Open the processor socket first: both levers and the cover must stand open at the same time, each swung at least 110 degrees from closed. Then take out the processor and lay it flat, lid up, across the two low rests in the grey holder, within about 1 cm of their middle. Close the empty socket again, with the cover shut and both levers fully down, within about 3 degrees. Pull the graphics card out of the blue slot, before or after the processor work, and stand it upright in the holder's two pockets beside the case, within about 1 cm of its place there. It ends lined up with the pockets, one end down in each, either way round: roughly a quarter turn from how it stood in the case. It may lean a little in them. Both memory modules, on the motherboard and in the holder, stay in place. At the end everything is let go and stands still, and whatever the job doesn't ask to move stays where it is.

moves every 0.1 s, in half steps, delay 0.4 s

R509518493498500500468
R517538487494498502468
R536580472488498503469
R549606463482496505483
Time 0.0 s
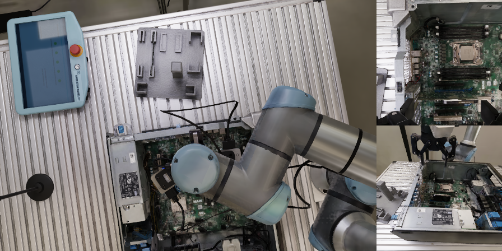C586 R509721241506600500510500400087

R557630456480496505500
R555632458480496505500
R544636469486496503500
R534638476490498501500
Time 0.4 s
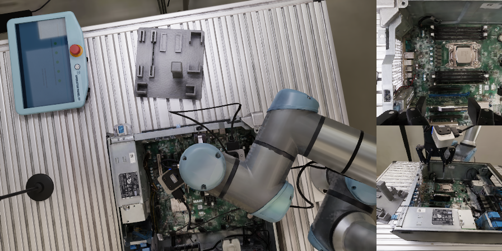C586 R513730238505600496511495401057

R517612487
R509584493
R500538500
R502518498
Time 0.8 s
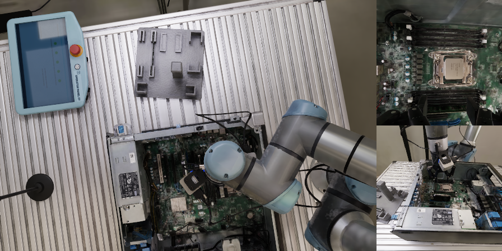C586 R522754231503599485513485402055

hold
hold
R500508500
R498514498
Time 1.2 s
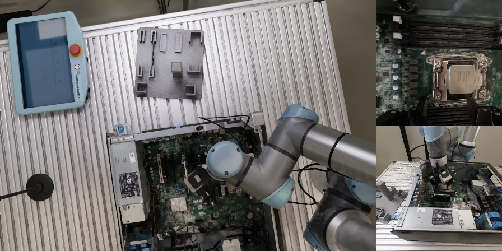C586 R524768230503599483514483402055

R498518498
R500514498
R502508494
R503504490
R501502492
hold
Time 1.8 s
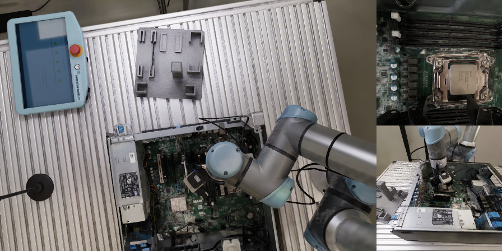C586 R524770230503599483514483402055

R500496496496500502500
R500490496
R500480496482500499500
R500472494474500496500
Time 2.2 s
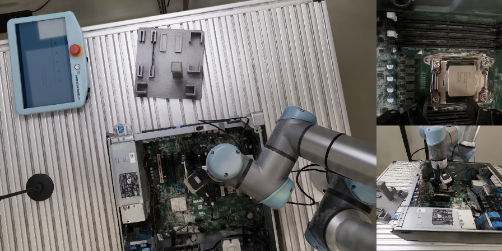C586 R524771229503599484513483402056

R500464494460500493500
R500460494458500495500
R501458490466500496500
R499458486480500499500
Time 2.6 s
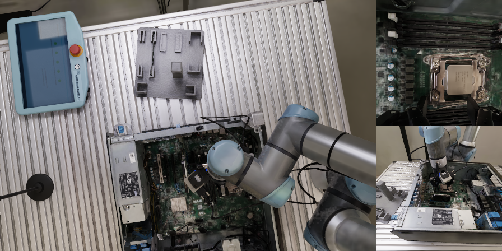C586 R524769229503598478513478403056

R498458478498500500500
R498456470506500500500
R499460458512500501500
R501462452514500501500
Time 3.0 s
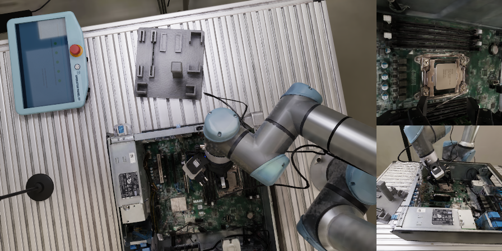C586 R524762227506590457512457411056

R502468446516500503495
R504470442518500503495
R506482442516498503480
R508492444512498501484
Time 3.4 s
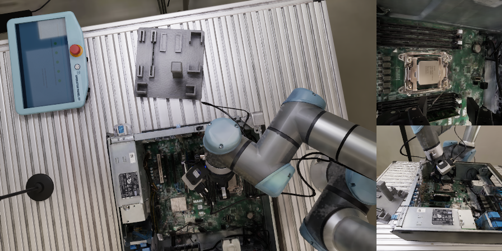C586 R524754221506591460512459409056

R508504446510500501480
R508510446512500503493
R507514454510500503495
R507514464508500501500
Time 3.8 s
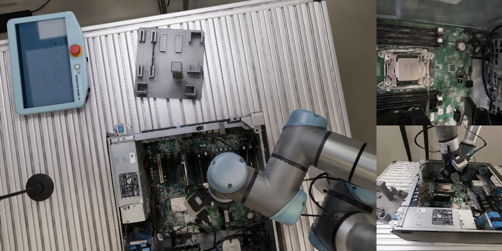C586 R525750211504595469513469406044

R503508480
R505504490
R515490515510498495510
R528480532519496487510
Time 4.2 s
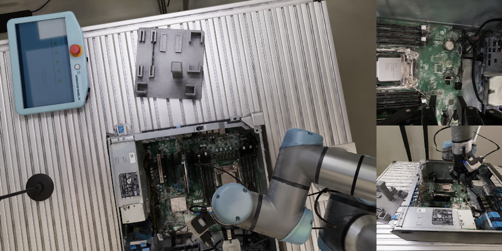C586 R526751202503597475514475404030

R542490561536488470540
R549508578545480459531
R550534588550472451530
R546546585548470451519
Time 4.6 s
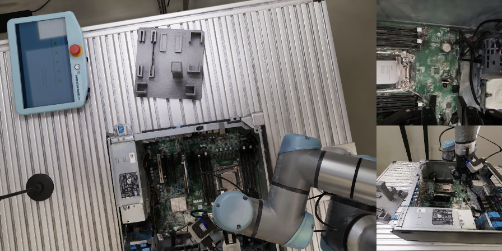C586 R528751202506598479513479403035

R537564573539474457507
R532572560535478462500
R518566535520488477500
R509554517509494489500
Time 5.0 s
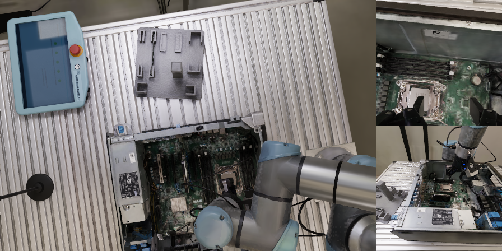C586 R537754215530595508524501403067

R502528502
R502512500
hold
hold
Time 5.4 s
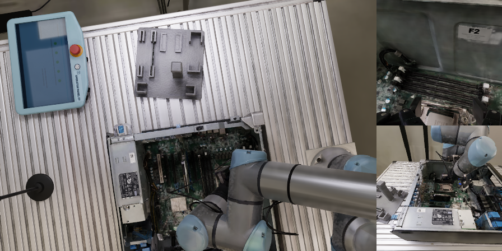C586 R542765225547583530536512408070

R500506502
R500514502
R502516502
R502514502
R502508502
R500506504
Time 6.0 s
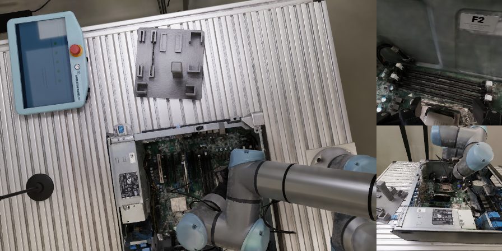C586 R542768225547583530537512408070

R502504506
R501502508
R502502506
hold
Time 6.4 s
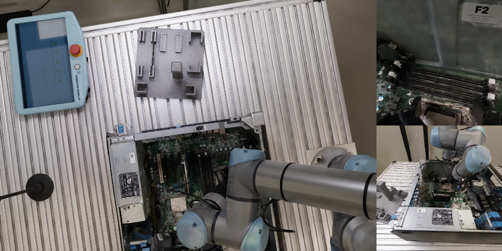C586 R542770226547583530537512408070

R500496502504498500500
R500490502506496500500
R498480504520492507500
R496470502527490512500
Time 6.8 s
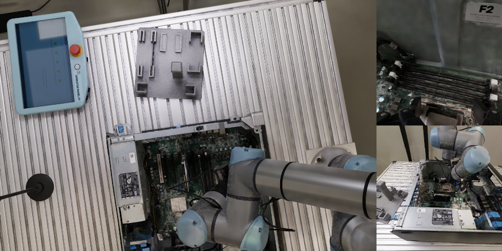C586 R542771226547583529537512408071

R494462504537488519500
R496458504539490521500
R497460508529498522500
R499460512516506523500
R498464522496514524500
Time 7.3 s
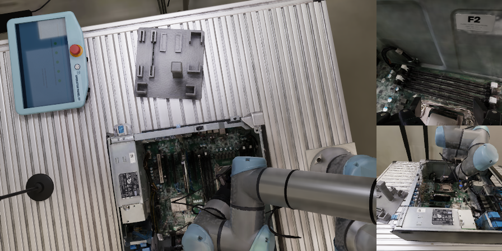C586 R542767226542581541540524412071

R498468528488516525500
R497472540480516527500
R495472544482512527500
R493474546482510525485
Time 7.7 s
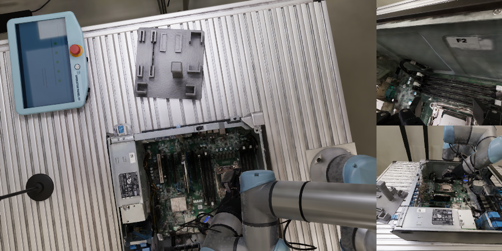C586 R542760228531579554536543417071

R491476541482510521485
R493486540487510517465
R495492538493512514478
R497502540499514508475
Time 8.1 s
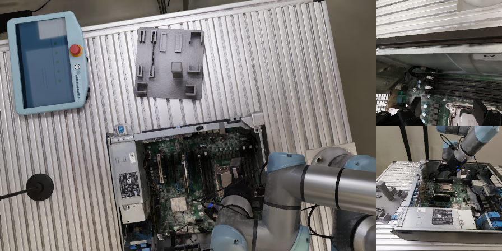C586 R541755235522588543521538410070

R495506542500516502489
R497510540500516500495
R498512534500516500500
R499504520502518500500
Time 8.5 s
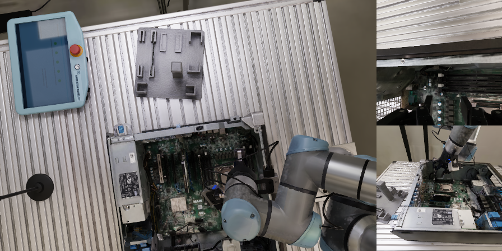C586 R540752242515593535511534406038

R499502508500520500500
R491488489491536507520
R481482479483548515520
R473474462478576525538
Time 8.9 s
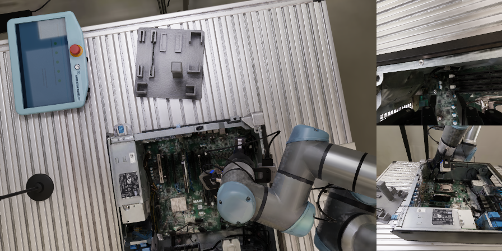C586 R539754248518593533502534406030

R471476454478592531526
R476488448486608531518
R479500450492610528511
R487514451496612522500
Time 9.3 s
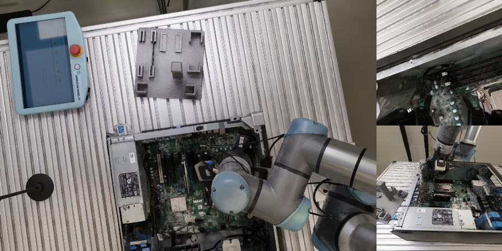C586 R537752246519595523477527407046

R487516451496612524500
R491558461497584518500
R492598471497556512500
R499606486498522504500
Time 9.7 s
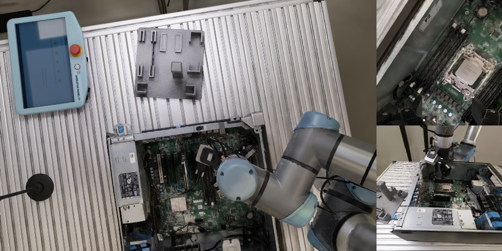C586 R533750237510599505421511440068

R500580494500510502500
R500540500
R500518500
hold
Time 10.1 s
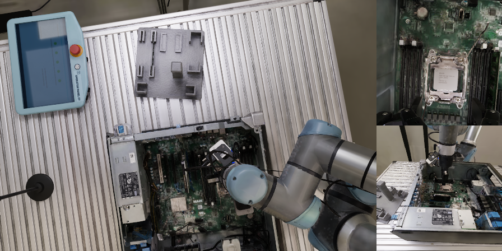C586 R531762231501600500401501484068

hold
hold
hold
R500508500
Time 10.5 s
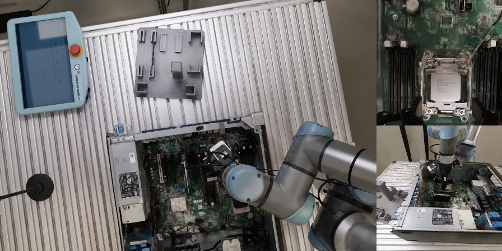C586 R531769231500600500401500486068

R500516500
R500518500
R500514500
R500508500
R502506500
R502502500500500500492
R500502500500500500492
R500502500500500500493
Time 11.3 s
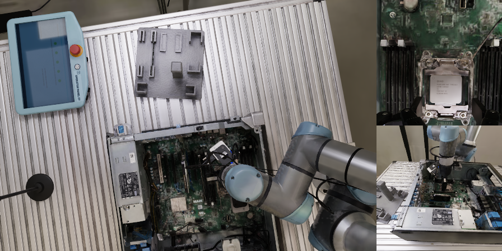C586 R531771231500600500401500486068

hold
R500498500
R500494500
R500488498
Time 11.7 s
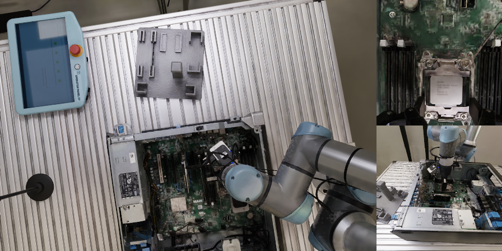C586 R531772231500600500401500486062

R500484498
R500482496
R500480494
R500480494
R501480492
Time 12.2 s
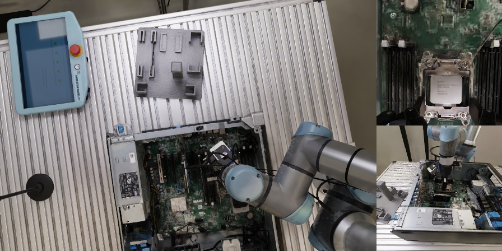C586 R531771231500600500401500486062

R501480492
R501480490
R501482490
R501484490
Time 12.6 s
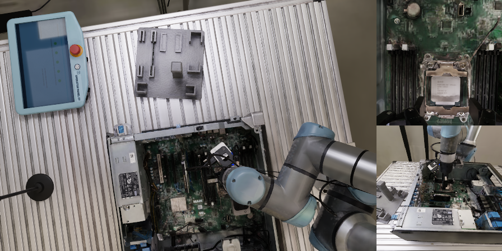C586 R532767230500600500401500486062

R501490492500500500509
R500494496500500500509
R500500500500500500509
hold
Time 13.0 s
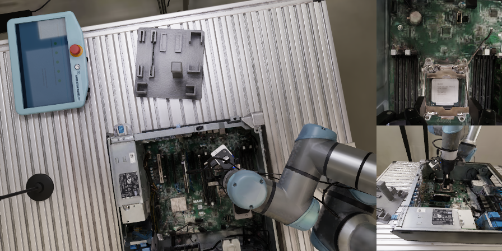C586 R532764228500600500401500486062

R497504518
R493508536
R493520542
R495530536
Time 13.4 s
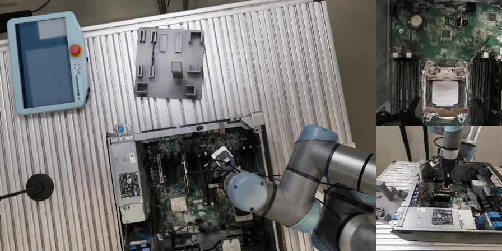C586 R532763227500600500401500486071

R499524518500500500480
R499514508500500500480
R500502498500500500480
R500502498500500500494
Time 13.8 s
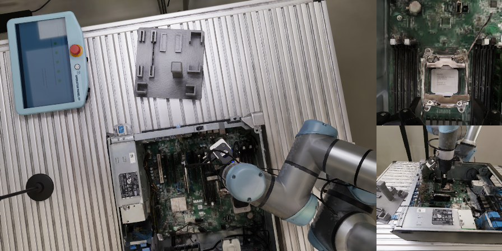C586 R531765232500600500401500486071

R503490492
R503480488
R503470482
R501468482
